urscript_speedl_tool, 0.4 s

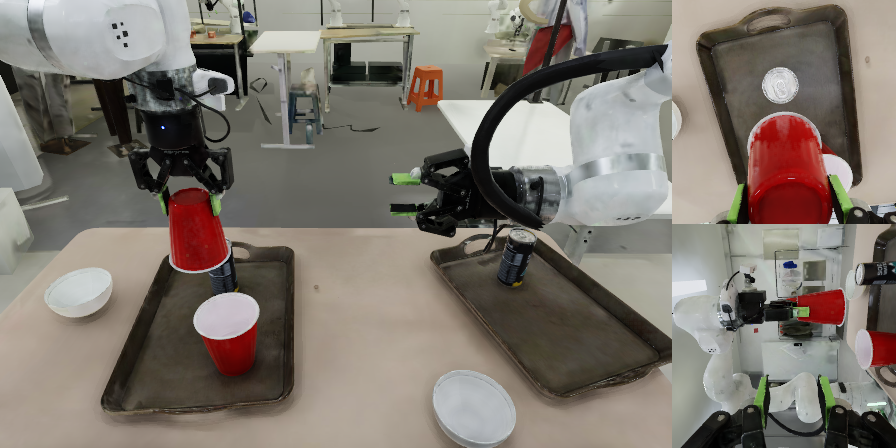R 95 293 533, -100 1 0, 1 100 0, 47. L -224 328 546, 0 100 0, 100 0 -1, 68. Camera 576, 0 54 84, 100 -1 0

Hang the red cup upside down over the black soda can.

speedl(in_tool([0.000, 0.000, 0.000, 0.00, 0.00, 0.00]), a=5) # right
rq_move(113) # right
speedl(in_tool([0.091, 0.000, 0.011, 0.00, 0.00, 0.00]), a=5) # left
rq_move(49) # left
